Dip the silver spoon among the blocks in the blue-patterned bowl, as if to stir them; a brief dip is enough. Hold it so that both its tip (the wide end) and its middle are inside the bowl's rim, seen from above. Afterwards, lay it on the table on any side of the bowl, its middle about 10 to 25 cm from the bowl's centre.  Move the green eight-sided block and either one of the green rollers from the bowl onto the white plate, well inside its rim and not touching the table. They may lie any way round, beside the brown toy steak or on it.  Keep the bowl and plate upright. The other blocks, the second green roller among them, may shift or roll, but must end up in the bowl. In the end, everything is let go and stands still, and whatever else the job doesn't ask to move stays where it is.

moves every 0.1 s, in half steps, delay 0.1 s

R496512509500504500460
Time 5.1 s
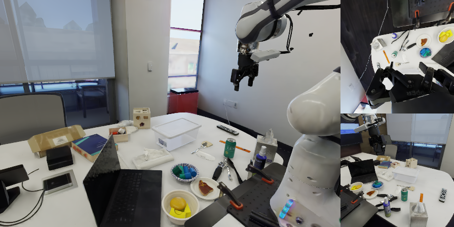C520 R586545460514598512414518453088e610452340

R491522517501510502460
R484542532504518502460
R478558545505526504460
R474572555505530504467
R472578558503534505477
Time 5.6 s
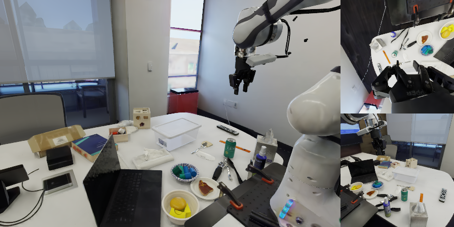C520 R584551465513598513409517461043e608451347

R471580561503536505487
R471576566503536505500
R472572570505536504500
R471572573505536504500
R471572573505536504500
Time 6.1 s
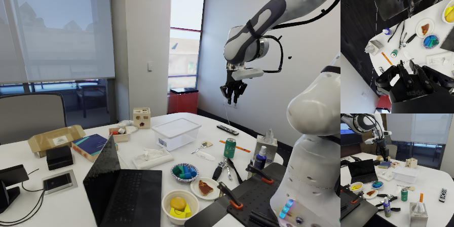C520 R579566474513598512403515481029e601450362

R471574573503536505500
R471574573503536505500
R470574576503536505500
R470576576505536504500
R468576577505536504500
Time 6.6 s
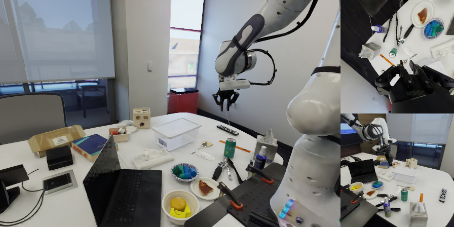C520 R574580484513598512401513502029e593454379

R467578575505536504500
R466578573503536505500
R466578573504536507500
R465578574506536506500
R465578574506536506500
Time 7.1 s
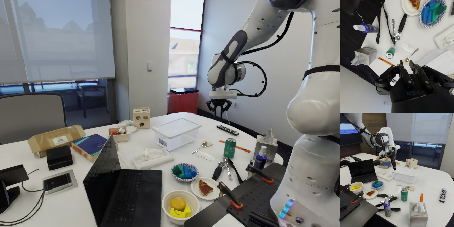C520 R570594494513598512403510523029e587461394

R462578573505536504500
R465580574505536504500
R466580576505536504500
R467580575505536504500
R468580577506534503500
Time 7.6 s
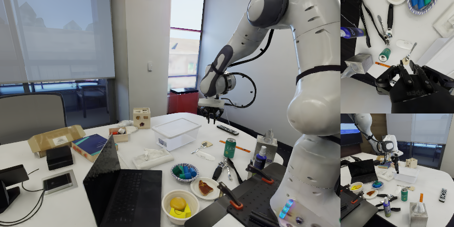C520 R565607503512599511409507541029e581470406

R469580578506534503500
R469580578506536503500
R471582577506536503500
R471582577506534503500
R474586571505530501500
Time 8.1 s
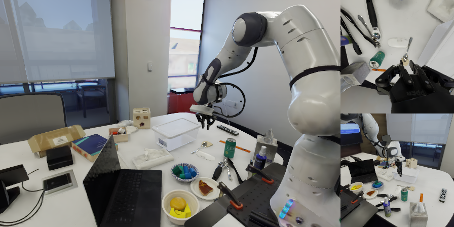C520 R559622514511599511420503560029e574485418

R476590565505528501500
R480596553504522500500
R484600544504518500500
R490596534504512500500
R494586529504508500500
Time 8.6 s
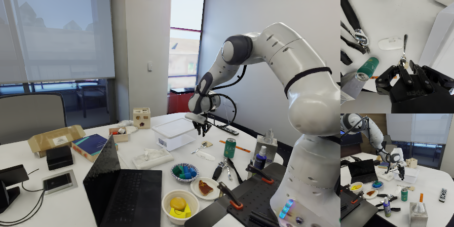C520 R556639520512599510428501569029e570500425

R496572525504506500500
R497556523504506500500
R499544522504504500500
R499536519
R498530517
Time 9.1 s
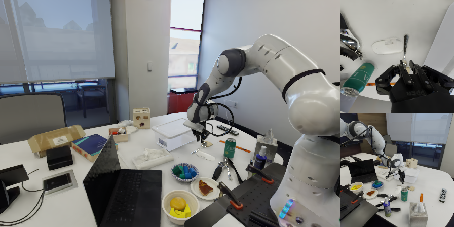C520 R556649521512599511428501570029e569509428

R500526516
R500524516
R499524514
R499524514
R501520513
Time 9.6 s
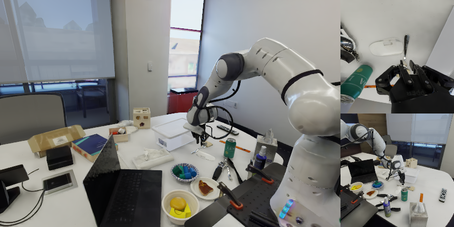C520 R555653522512599511428501570029e569513429

R501514513
R501508513
R501506513
R501504513
R502504511
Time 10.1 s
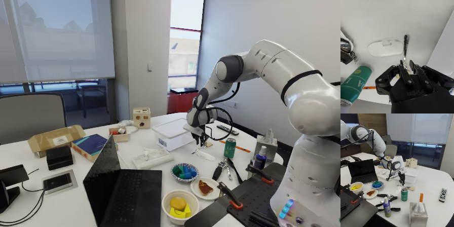C520 R555655523512599512429500570029e568515429

R501504506
R499504503
hold
hold
hold
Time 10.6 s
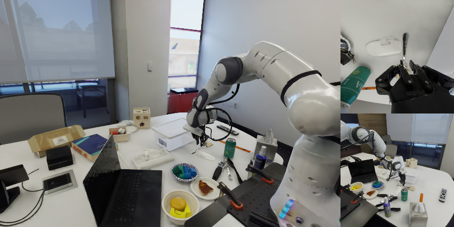C520 R556656523512599512430500571029e568516429

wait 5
R501502497
R502506496
R501510495
R501514495
R501516495
R502516496
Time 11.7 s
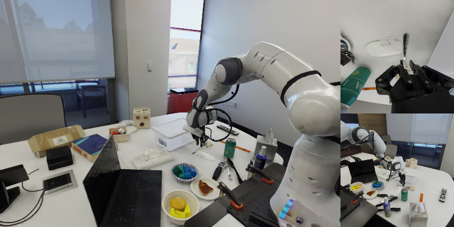C520 R556657523512599512430500571029e568517429

R501516497
R502514499
R500514500
R499514503
R498514504
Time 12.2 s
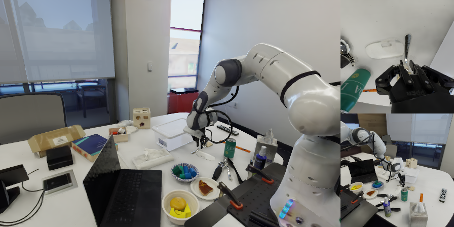C520 R556659522512599512430500571029e568518430

R498516504
R499516505
R499516505
R499516505
R499516505
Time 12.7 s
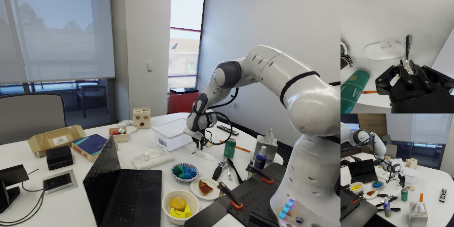C520 R556662522512599512430500571029e568520430

R499516505
R499516505
R499516505
R500518504
R500500500
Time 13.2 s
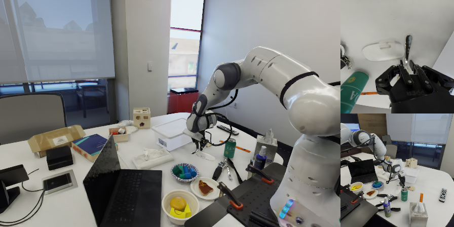C520 R556663522512598512429500571030e568521430

hold
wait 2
R500500500500500500470
R500500500500500500470
R500500500500500500474
R499502498500500500485
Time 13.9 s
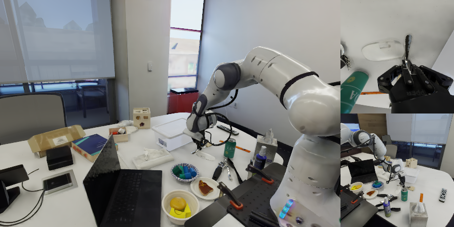C520 R556663522512598512429500571012e568521430

R499502498500500500491
R499502498500500500491
R499502498500500500491
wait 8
R501486497
R501470497
R501442497
R502416496
R497398483497504506491
R491392466491508512491
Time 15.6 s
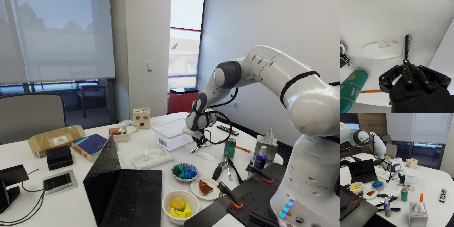C520 R555659523512598514430498571009e568518429

R481404439485516523491
R470418418482518532491
R467428404478520538491
R466430402478520541491
R465430405480518542491
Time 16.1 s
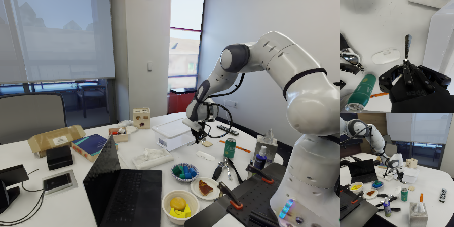C520 R548647514495600506442493581009e574504428

R464428407483518542491
R463430410486516543491
R462432411486516543491
R462434411488518542491
R463436413488518542491
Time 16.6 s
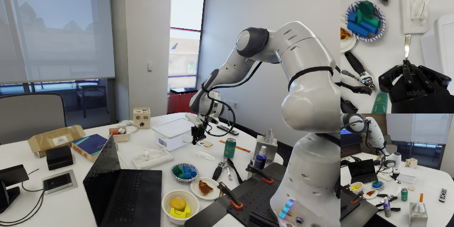C520 R539640499469595498459489591009e588494427

R463440413488518542491
R464442415489518541491
R463446417489520541491
R464450419489520541491
R462456420490520543491
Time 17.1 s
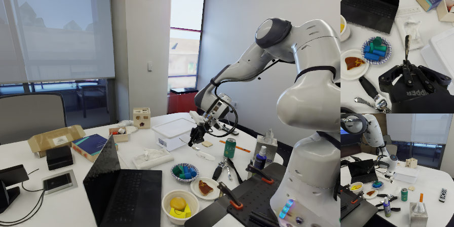C520 R531635484446584495476490597009e602492426

R460464424490520543491
R457470428491522545491
R455474431491522545491
R454480434492524546491
R457486442493524544491
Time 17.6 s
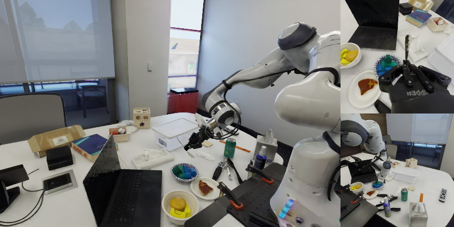C520 R522631466425566498496498600009e625502426

R467486464498518536491
R479500487502512527491
R488510503506508518491
R493512511507506512491
R496510521509504507491
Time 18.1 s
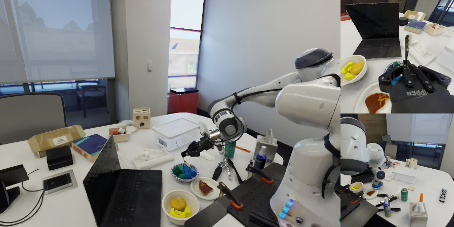C520 R519635457416554501504504600009e641520425

R500510528509502504491
R504506530509500504491
R507506528510500501491
R511510526510498501491
R510506524510498501491
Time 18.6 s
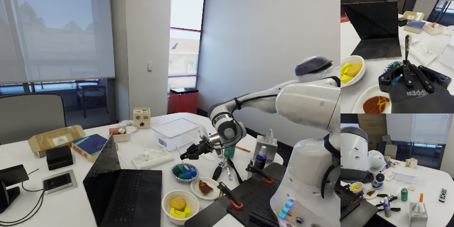C520 R518638457415552503506504600009e643527424

R510508524510498501491
R511512523510498501491
R513514522510498501491
R513512522509498499491
R515510521509498499491
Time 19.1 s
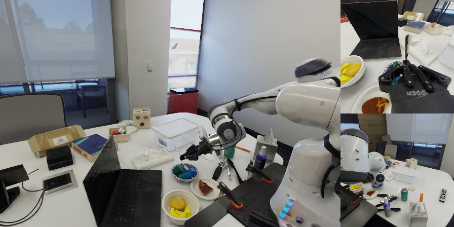C520 R517639457414552503506504600009e643528424

R516510523511498498491
R518510522511498498491
R518508522511498498491
R518508522509498499491
R512504516
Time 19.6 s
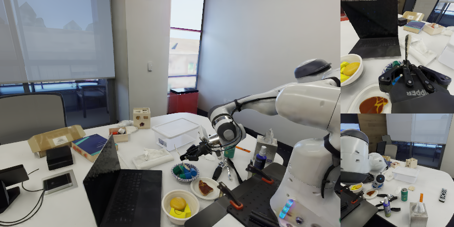C520 R518640459415552504506502600009e643529424

R501494506
R490486499
R488484495
R491486496
R494488497
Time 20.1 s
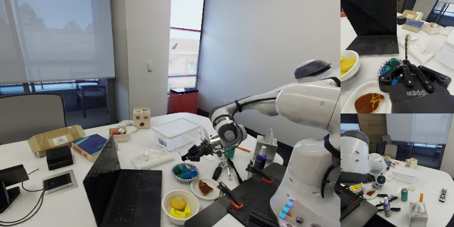C520 R520641460415552505506500600009e643529424

R496490498
R497492499
R499494498
R501496497
R502496496
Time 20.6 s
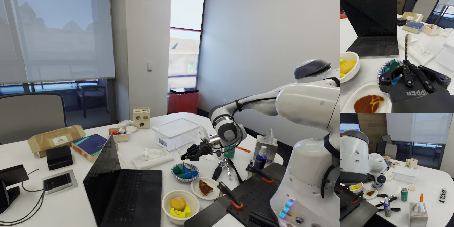C520 R519640460414551505505499600009e643529424

R502498496
R503498498
R503498498
R504498500
R504498500
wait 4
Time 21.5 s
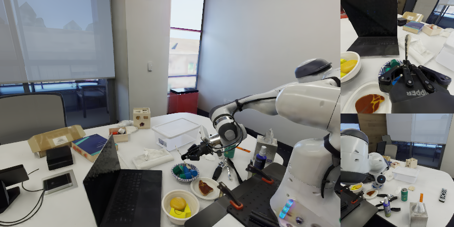C520 R519640460414551505505499600009e643529424

hold
hold
R496486500
R494470501
R495446503500500496491
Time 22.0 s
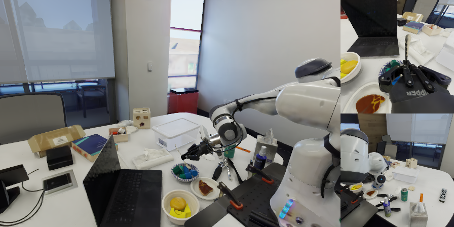C520 R519639460414551505505500600009e643526424

R498430504498500489491
R514448512498500473491
R529474518498500457491
R539504523498498445491
R541520527498498438491
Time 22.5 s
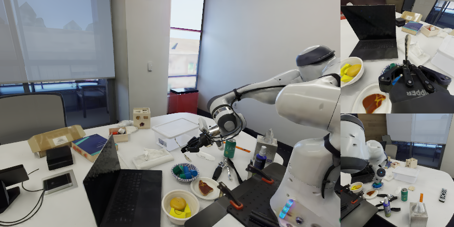C520 R520630462420560504506502600009e634512425

R544530532499496436491
R548530542501498434491
R546524550505498437491
R540516553505498441491
R539514551503498445491
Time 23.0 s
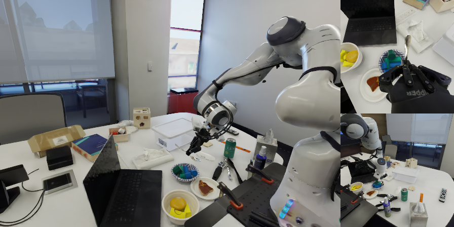C520 R528637465446584501506502600009e606491425

R541518546501498446491
R542524540501498446491
R543532537498498445491
R545542534498496445491
R548548534497496444491
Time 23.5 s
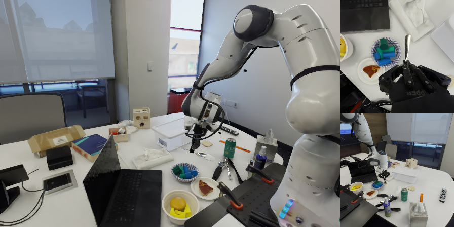C520 R534638472477597501507500600009e571482414

R550560538497496444491
R552572541499494443491
R546590543498492450491
R539600539500492461491
R532594535499492470491
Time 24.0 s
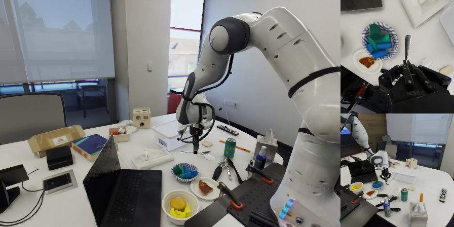C520 R541644476509600499509500600009e550489405

R526586529499492479491
R521574525499490487491
R517564520498490489491
R513554518499490491491
R512550516499492494491
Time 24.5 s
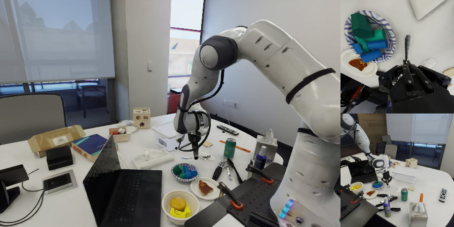C520 R542652478515599499509500600009e545498407

R513548513499492494491
R512548512499492494491
R512550512499492494491
R511552510500490496491
R511548510498490497491
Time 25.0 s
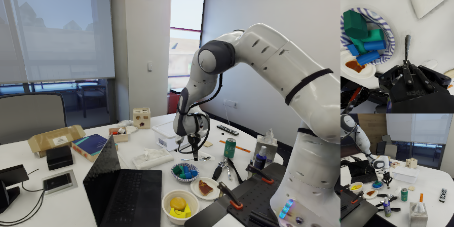C520 R543656478516599499509499600009e544501407

R511544510498490497491
R508540509498492497491
R508536509499492498517
R508536509499492498517
R509536507499492498517
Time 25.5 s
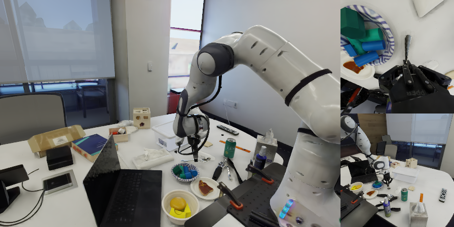C520 R543657479517599499509499600019e543503408

R507534508499492498507
R506526506499492498500
R501514506500492500500
R499502505
R498496504
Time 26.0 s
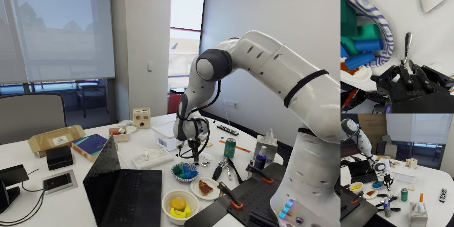C520 R544662479518598499505500600026e543507410

R498492501
R499494498
R501494497
R501494495
R501494495
R501494495
R501494495
R501494495
R501496495
R503496494
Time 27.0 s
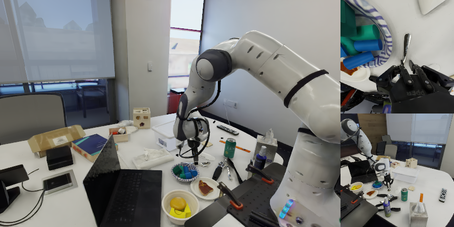C520 R544662480517598500504500600026e543507410

R502498496
hold
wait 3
R498486501
R494468501
R490442499
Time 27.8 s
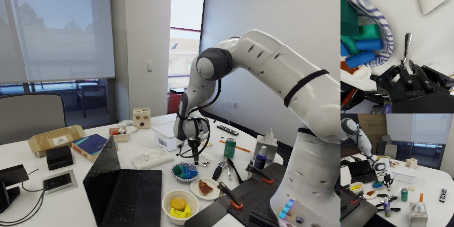C520 R544660480517599499505500600026e544504409

R487422498
R480414482498498504500
R473414465496496509500
R463430441492490518538
R454448422490486527538
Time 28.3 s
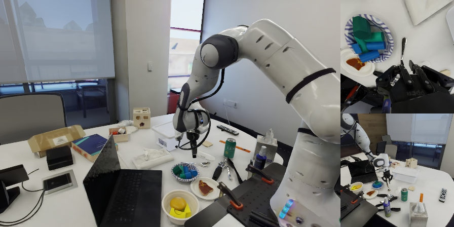C520 R539649480513599501502499600028e547496407

R449462414491484536534
R451470417493484539525
R455472420494484541515
R455472424496484540505
R457474428496484537500
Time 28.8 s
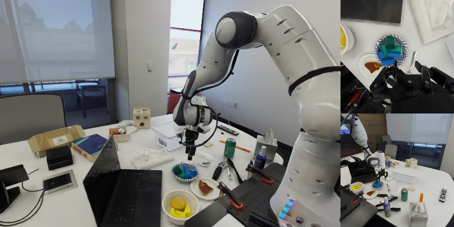C520 R527642464487599496488503599065e559484408

R464480435495486531500
R470486446495490526500
R475498454496494521500
R478506462496496516500
R482512466495498512500
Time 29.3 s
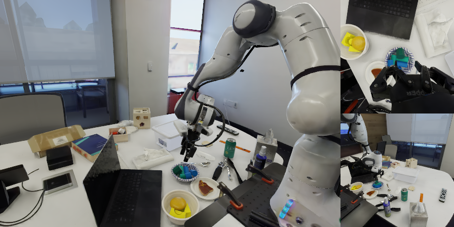C520 R520638454470595492478501598064e572480413

R484518472494500510500
R487522478495502508500
R489530485496504505500
R492536491497504502500
R492540491496504500500
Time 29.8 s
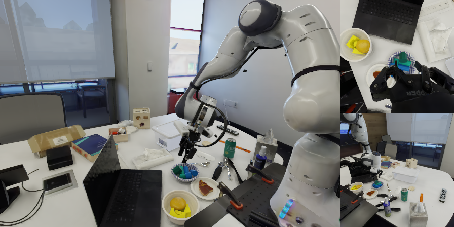C520 R518637451466594491475500597064e576480415

R491540493496506500500
R491536496496506500500
R491530501496508500500
R490526503496508500500
R491524505496508500500
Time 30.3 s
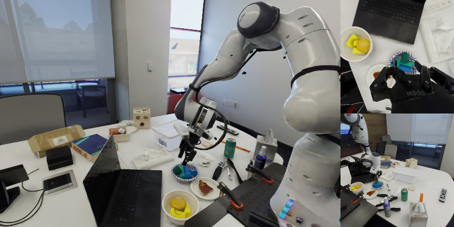C520 R518639450466594491474500597064e576482416

R491524505496508500500
R490524503496506500500
R494520501
R496512500
R500504500
